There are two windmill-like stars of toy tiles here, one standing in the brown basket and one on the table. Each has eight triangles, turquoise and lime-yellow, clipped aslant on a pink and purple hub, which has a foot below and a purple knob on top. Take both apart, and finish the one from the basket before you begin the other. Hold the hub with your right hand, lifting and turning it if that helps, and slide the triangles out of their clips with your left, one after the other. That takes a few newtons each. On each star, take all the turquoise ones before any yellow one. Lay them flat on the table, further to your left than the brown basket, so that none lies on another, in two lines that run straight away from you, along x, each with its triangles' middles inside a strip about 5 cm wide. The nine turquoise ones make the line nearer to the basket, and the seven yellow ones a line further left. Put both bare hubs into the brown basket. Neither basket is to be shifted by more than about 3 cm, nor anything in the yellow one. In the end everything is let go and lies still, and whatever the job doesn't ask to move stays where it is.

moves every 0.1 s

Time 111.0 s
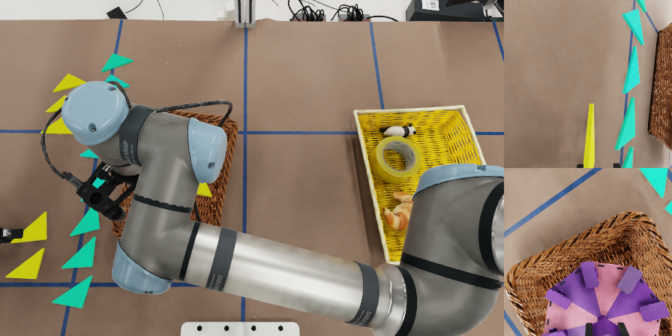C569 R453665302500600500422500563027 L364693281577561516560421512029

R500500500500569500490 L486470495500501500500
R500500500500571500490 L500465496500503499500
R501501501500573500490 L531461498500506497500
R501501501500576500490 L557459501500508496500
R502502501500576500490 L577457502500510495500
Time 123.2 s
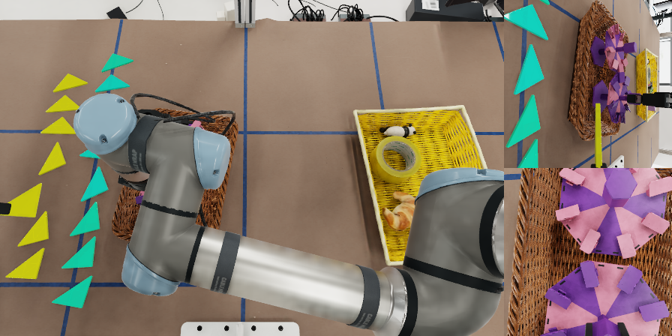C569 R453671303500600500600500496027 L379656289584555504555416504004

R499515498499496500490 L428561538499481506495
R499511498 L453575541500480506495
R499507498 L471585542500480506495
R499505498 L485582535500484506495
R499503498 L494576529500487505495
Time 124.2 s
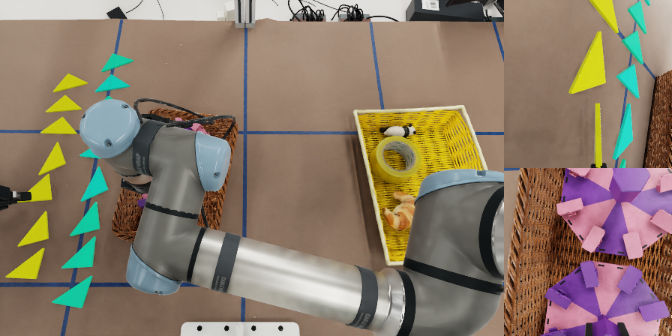C569 R453675303500600499600500498027 L365692304575562524559421519004

L502510501
L501505500
L501502500
hold
R500499500501501500528 L501500500500500500525
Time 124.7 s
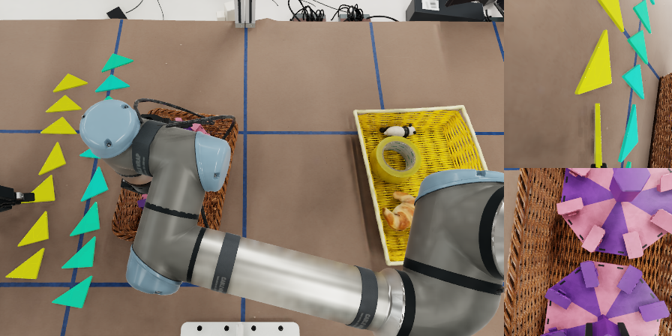C569 R453675303500600499600500498027 L366695305575562525559421519004

R500499500501501500528 L501500500500500500525
R500498500501501500528 L498497499500500500525
R500497500500500500528 L495495498500500500525
R501487500500500500523 L488489496500500500512
R501478500500500500507 L480485494
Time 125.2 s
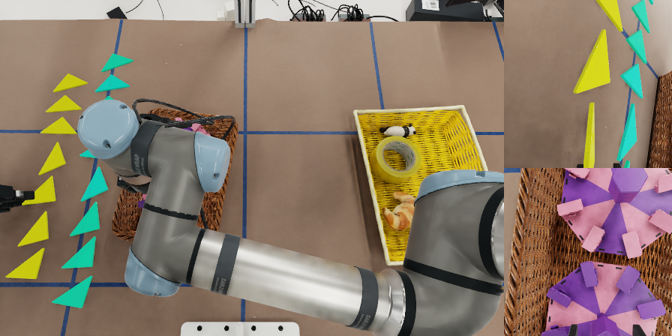C569 R453673302500600500600500498055 L365694304575562524559421519029

R501460500 L472473492
R500445501 L467462490
R500438502 L465448489
R500437502 L465438489
R500447502 L468432490
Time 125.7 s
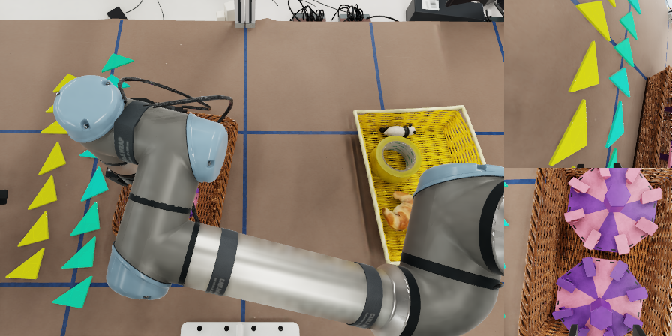C569 R453659302500600500600500498055 L356682302575561524559421519029

R500456502 L471429490
R500471502 L477440492
R500482502 L482452493
R500490502 L488468495
R500494501 L492481497
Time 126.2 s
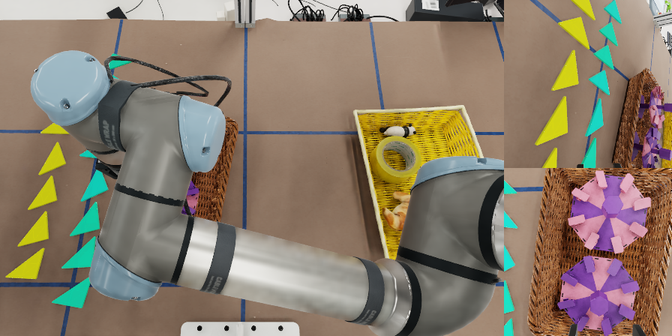C569 R453650302500600500600500498055 L350665300575562524559421519029

R500496501 L495490498
R500498501 L497495499
L498498499
L498499499
hold
hold
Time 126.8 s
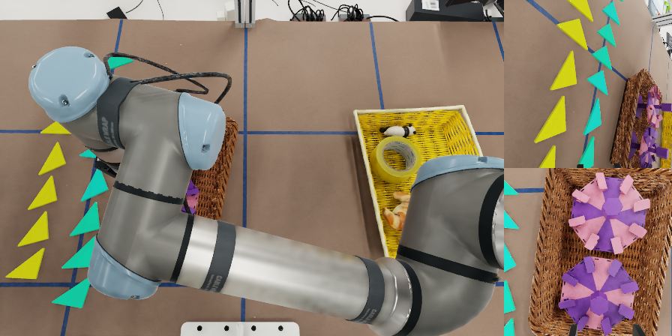C569 R453649303500600500600500498055 L349664299575562524559421519029

hold
hold
hold
hold
hold
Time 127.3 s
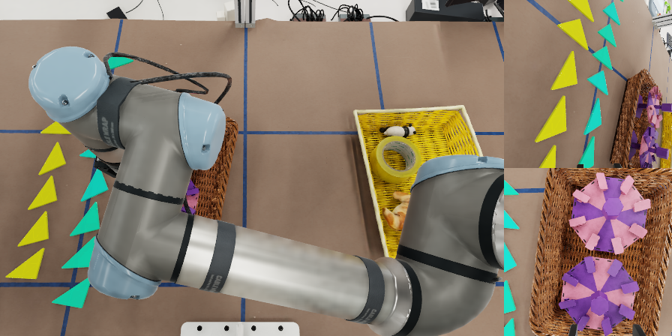C569 R453649303500600500600500498055 L349664299575562525559421519029

hold
hold
hold
hold
hold
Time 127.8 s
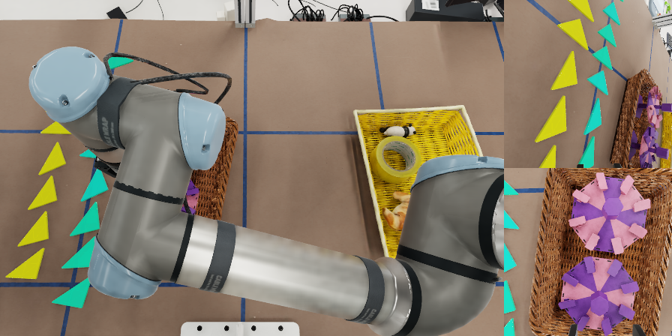C569 R453650303500600500600500498055 L349664299575562525559421519029

hold
hold
hold
hold
hold
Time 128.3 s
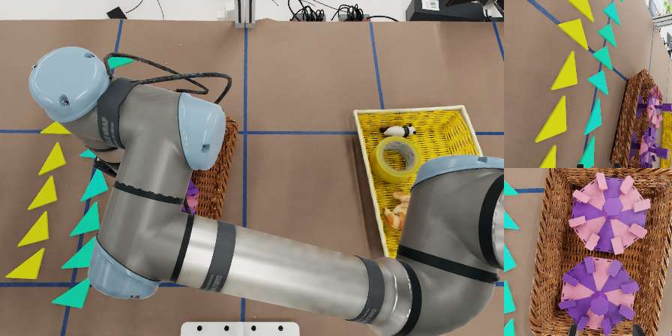C569 R453650303500600500600500498055 L349664299575562525559421519029

done
